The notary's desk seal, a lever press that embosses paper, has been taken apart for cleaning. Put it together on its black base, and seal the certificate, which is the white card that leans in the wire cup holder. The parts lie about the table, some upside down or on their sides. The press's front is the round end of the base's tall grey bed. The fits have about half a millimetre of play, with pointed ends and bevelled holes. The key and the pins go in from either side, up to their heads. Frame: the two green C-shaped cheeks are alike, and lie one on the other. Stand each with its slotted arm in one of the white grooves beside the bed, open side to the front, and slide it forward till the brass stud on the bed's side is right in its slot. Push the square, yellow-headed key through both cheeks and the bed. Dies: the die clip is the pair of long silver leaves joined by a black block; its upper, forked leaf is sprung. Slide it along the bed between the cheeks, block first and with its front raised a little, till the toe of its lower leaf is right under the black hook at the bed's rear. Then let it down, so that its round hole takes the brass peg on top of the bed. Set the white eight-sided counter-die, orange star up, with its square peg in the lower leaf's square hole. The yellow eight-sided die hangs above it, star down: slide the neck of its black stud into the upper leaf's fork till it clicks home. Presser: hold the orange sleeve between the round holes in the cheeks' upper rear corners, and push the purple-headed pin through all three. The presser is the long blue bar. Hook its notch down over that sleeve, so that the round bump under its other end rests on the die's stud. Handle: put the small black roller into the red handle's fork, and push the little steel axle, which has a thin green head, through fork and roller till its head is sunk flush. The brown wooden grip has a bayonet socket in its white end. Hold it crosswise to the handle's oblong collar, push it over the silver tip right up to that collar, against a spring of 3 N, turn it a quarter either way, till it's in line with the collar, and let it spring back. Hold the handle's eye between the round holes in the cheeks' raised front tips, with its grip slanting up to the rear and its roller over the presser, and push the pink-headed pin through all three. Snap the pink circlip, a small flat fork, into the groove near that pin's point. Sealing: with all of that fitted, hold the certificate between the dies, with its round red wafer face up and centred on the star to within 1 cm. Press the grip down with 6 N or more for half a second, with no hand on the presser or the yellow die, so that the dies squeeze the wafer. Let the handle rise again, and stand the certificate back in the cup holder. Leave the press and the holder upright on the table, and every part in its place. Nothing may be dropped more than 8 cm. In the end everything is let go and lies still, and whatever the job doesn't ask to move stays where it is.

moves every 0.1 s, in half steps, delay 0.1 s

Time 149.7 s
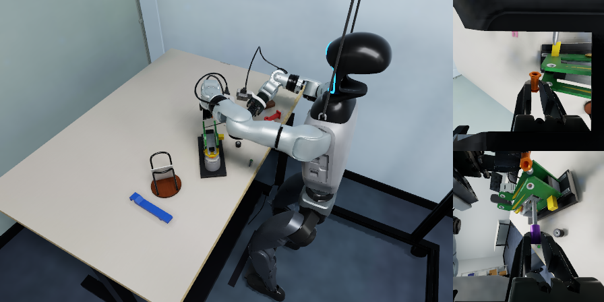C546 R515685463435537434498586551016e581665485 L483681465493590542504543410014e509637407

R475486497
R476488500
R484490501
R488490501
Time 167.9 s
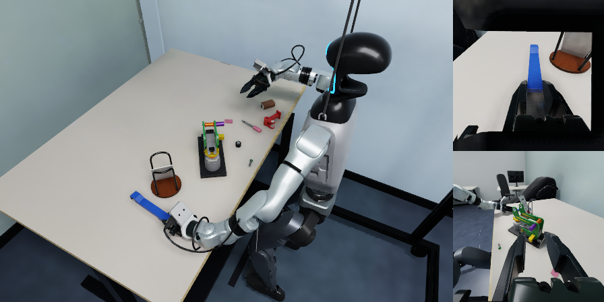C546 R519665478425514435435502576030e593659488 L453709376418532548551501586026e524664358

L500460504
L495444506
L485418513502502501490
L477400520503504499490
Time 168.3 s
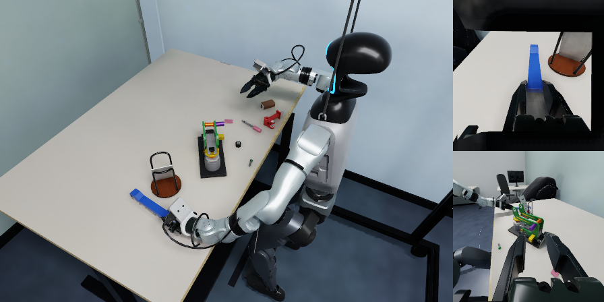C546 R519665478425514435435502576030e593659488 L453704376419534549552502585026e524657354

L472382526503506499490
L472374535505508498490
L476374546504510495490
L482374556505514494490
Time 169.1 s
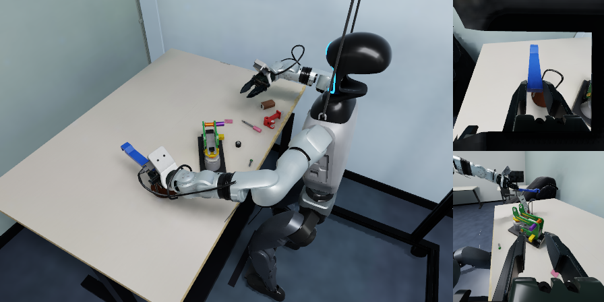C546 R519665478425514435435502576030e593659488 L448666392431539561565496576026e522635352

L533448566494526495490
L536452568495528497490
L543458572495530497490
L542464566492528498490
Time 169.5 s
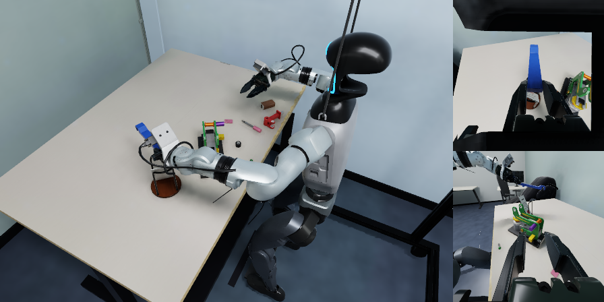C546 R519665478425514435435502576030e593659488 L454659403443545569576496565026e520633354

L549470565491530500490
L554476563488532501490
L549480555490528502490
L555486553489528504490
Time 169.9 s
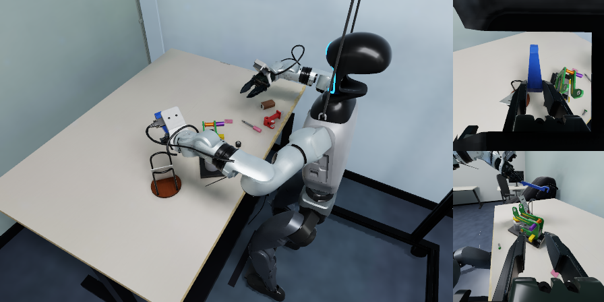C546 R519665478425514435435502576030e593659488 L462656414457551575586498551026e518632356

L561496549488528503490
L560498546487528505490
L562502543487526505490
L563508539487524505490
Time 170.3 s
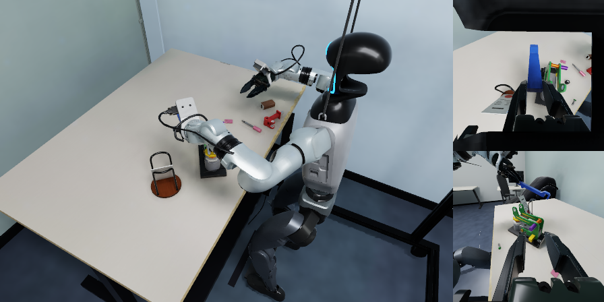C546 R519665478425514435435502576030e593659488 L472657421470558576593501537026e516631358

L562510536487522505490
L544500528494516504490
L534500523496512503490
L531500519497510501490e493510506
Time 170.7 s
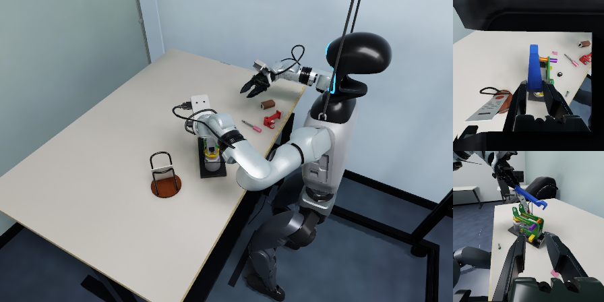C546 R519665478425514435435502576030e593659488 L481660426477564573596504526026e515631359

L533500520497510501490
L526492519498508504490
L519488516499506506490
L516494512503506504490
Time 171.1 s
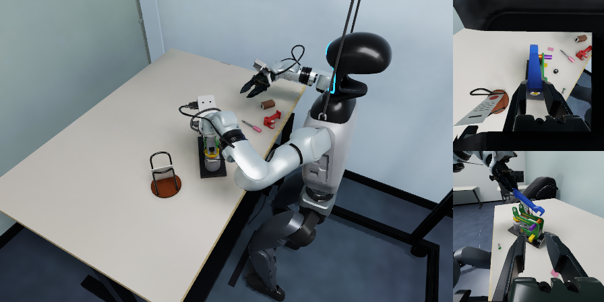C546 R519665478425514435435502576030e593659488 L486663427481568571597504522026e514633360

L509496509505504504490
L506498510505504504490
L505496509505504504490
L503496508505504504490
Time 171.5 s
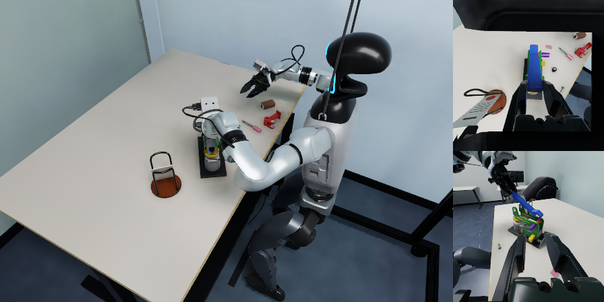C546 R519665478425514435435502576030e593659488 L488665428483569571598504520026e514633360

L503492508505502504490
L501488507505502504490
L499486506505500504490
L499486506505502504490
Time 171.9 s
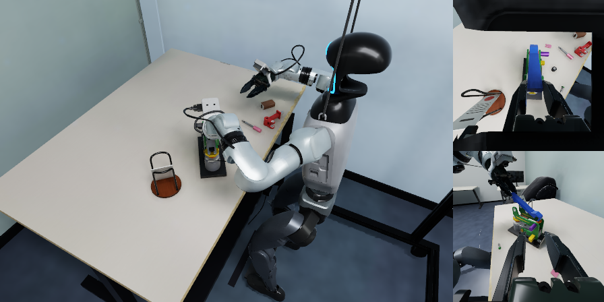C546 R519665478425514435435502576030e593659488 L488666428483569571598504520025e514634360

L499486506505502504490
L497486505505502504490
L497486505505500504490
L498490504
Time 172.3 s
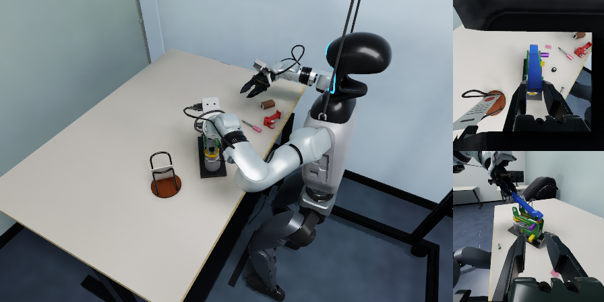C546 R519665478425514435435502576030e593659488 L488665428483568571598504520025e515634360

L499494502
hold
hold
hold
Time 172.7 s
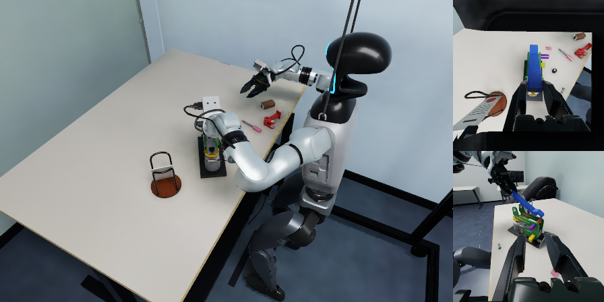C546 R519665478425514435435502576030e593659488 L488664429482567572598505520026e515634359

L501502498503502499490
L502504496505502498490
L503516495513502500490
L503526495521502503490
L504530497524502505490
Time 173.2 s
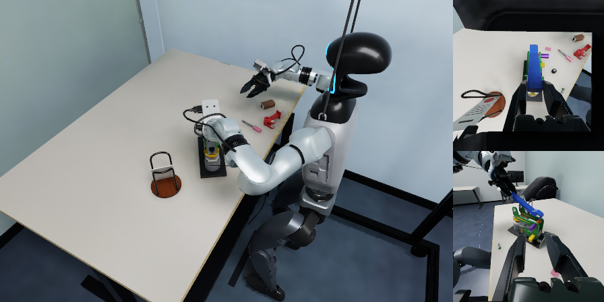C546 R519665478425514435435502576030e593659488 L488667427483564575598503520026e516634357

L501522503527504508490
L501522503529504509490
L501526498527504508490
L502514501519502507490
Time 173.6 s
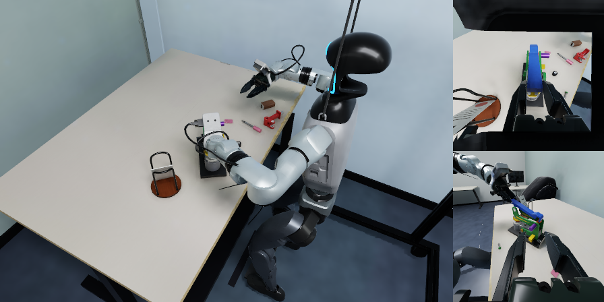C546 R519665478425514435435502576030e593659488 L488673427482552583598501520026e520636353

L500512500517502506490
L501516498514502502490
L503524495514502502490
L503514499510502502490
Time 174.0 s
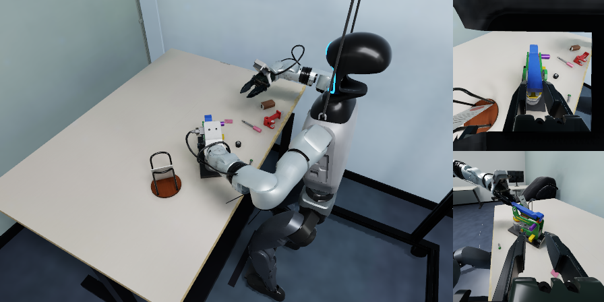C546 R519665478425514435435502576030e593659488 L488676426481543588598502520026e522638351

L503514499508502502490
L504516497508502502490
L506520496509502500490
L506520496511502501490
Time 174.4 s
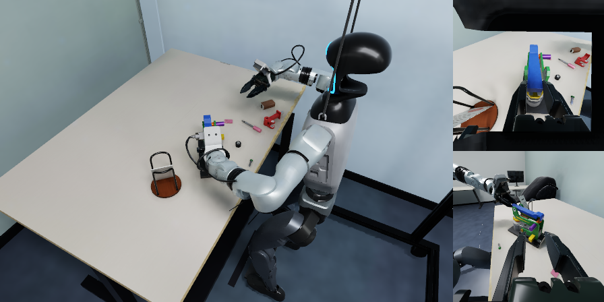C546 R519665478425514435435502576030e593659488 L487678426480537591598502521026e522641351

L505516498509502500490
L505512498
L505506498
L507506499
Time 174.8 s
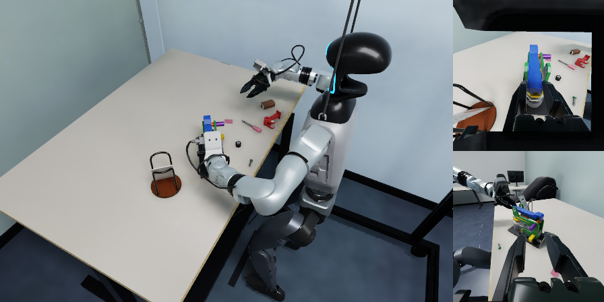C546 R519665478425514435435502576030e593659488 L487680426480532592598502521026e522643351

L507508499
L507508499
L504506500
L504502502
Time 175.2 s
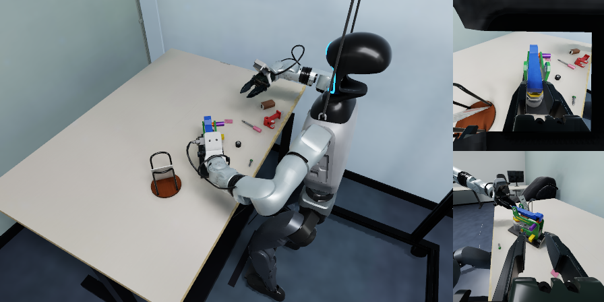C546 R519665478425514435435502576030e593659488 L488680426480533592598502521026e522644351

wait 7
L500504500
L502508501
L502512501
L499514497
L499516497498500499490
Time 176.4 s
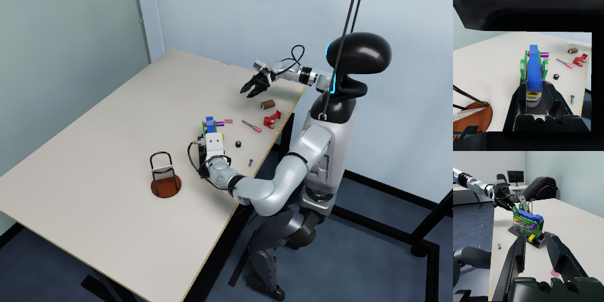C546 R519665478425514435435502576030e593659488 L489682426482533593598501519026e522645351

L497516496
L499520497
L500522496
L497516496
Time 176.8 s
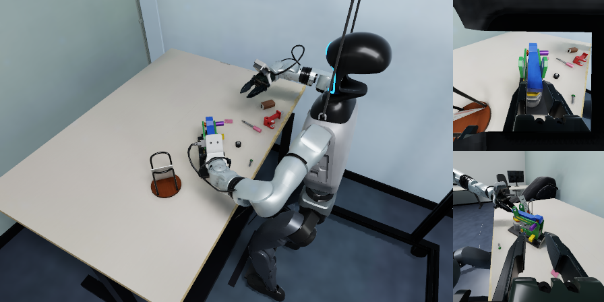C546 R519665478425514435435502576030e593659488 L489683427482532593598501518025e522646352

L496512494
L498512495
L498510495
L498510495
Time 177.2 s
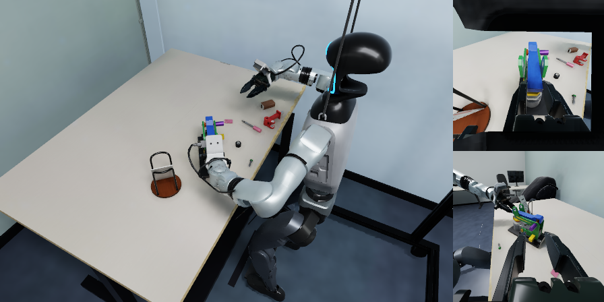C546 R519665478425514435435502576030e593659488 L489684427483532593598501518025e522647352

L498510495
L498510495
L498508495
L498508495
L501502498
hold
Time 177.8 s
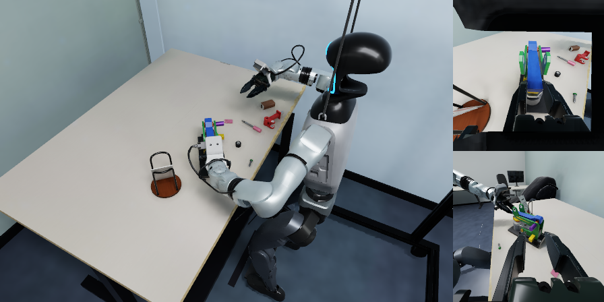C546 R519665478425514435435502576030e593659488 L489685426482534592598501519025e522647352

hold
L498496499
L496492500500498500490
L496486500
L496482500
L496480500
L495478502
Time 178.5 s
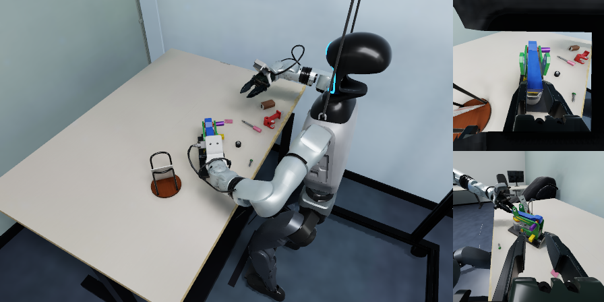C546 R519665478425514435435502576030e593659488 L489685425482535592598500519025e522646351

L496474503
L497474505
L497470505505500503490
L497468505507500503490
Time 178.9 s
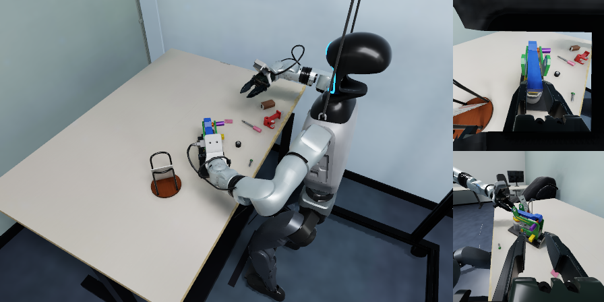C546 R519665478425514435435502576030e593659488 L489683425481536591598500520025e522644351

L497468505507500503490
L498480508505502503490
L500492509505502503490
L498500508
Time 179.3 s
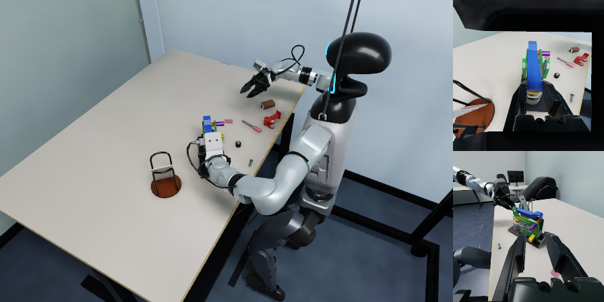C546 R519665478425514435435502576030e593659488 L488681425481535592598500521025e523643351

L499498506
L500494504
L500490504
L500490504
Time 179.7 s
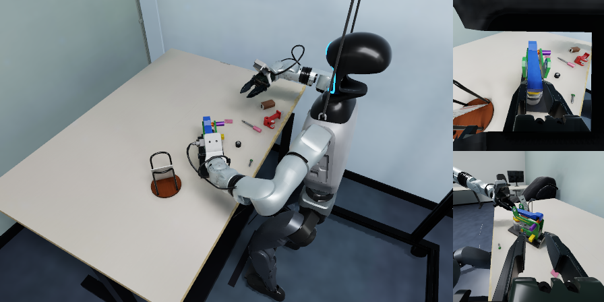C546 R519665478425514435435502576030e593659488 L488682425481535592598500521025e522644351

L500490504
L500488504
L500490504
L500494504
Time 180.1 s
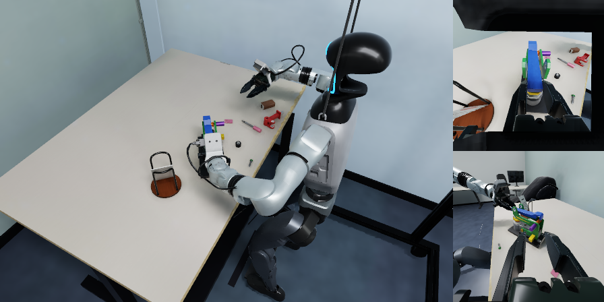C546 R519665478425514435435502576030e593659488 L488682425481534592598500521025e522644351

L501494503
L501496503
hold
hold
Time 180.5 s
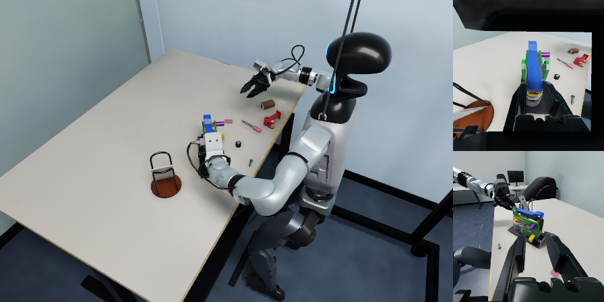C546 R519665478425514435435502576030e593659488 L488681426481533592598501520025e522644351

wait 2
L499500497496502498490
L501500494492504498490
L501502489488504497490
L501502489486504496490
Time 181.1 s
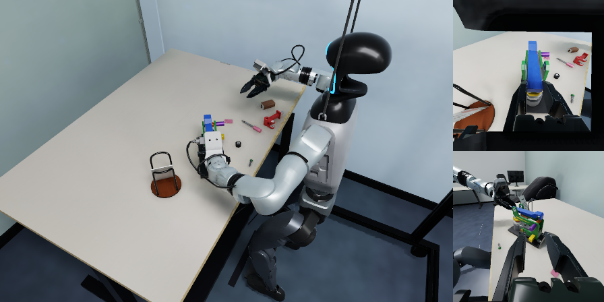C546 R519665478425514435435502576030e593659488 L488681426482535592598501519025e522643351

L501500494491504496490
L502500496
L499506497
L497510496
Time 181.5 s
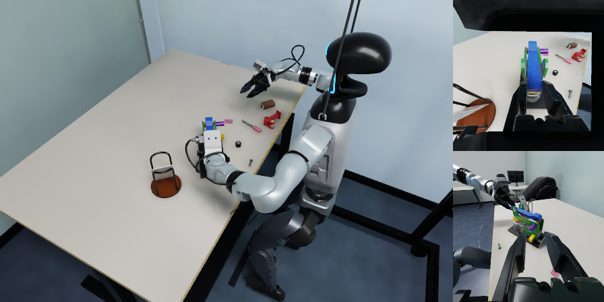C546 R519665478425514435435502576030e593659488 L489681424485540590599501516025e522641351

L499514497
L501516498
L501518498
L501518498
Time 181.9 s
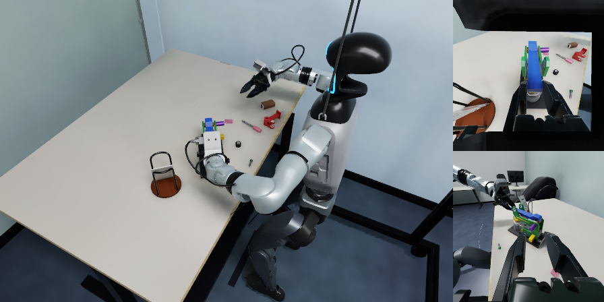C546 R519665478425514435435502576030e593659488 L488682424485540590599501516025e522642351

L499520497
L502522496
L503520495
L503516495
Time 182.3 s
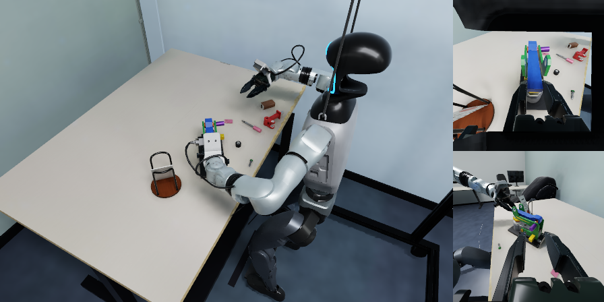C546 R519665478425514435435502576030e593659488 L488683425485538591599501516025e522644352

L501514494495498496490
L501514494495498496490
L501514494495498496490
L502514492495498497490
L503514495495498497490
L503512495495498496490
L501510494
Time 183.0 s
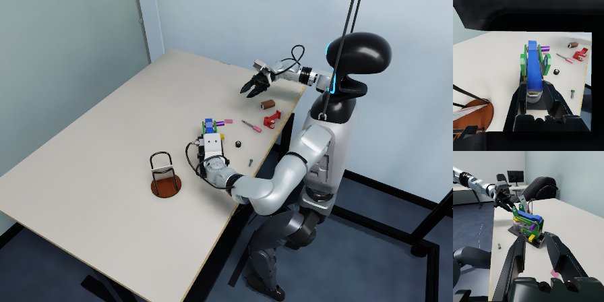C546 R519665478425514435435502576030e593659488 L488684425485539591599501516025e522644352

L500506496
L501504498
L501502498
hold
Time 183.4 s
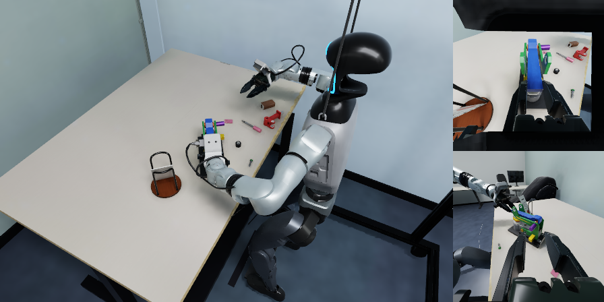C546 R519665478425514435435502576030e593659488 L489684425485540591599501516025e522644352

hold
hold
hold
hold
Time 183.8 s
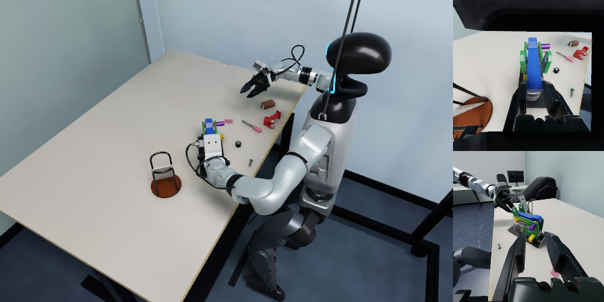C546 R519665478425514435435502576030e593659488 L489685424485540590599500517025e522644352

hold
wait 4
L499498506507496503490
L499496511515492505490
L499494511515492505490
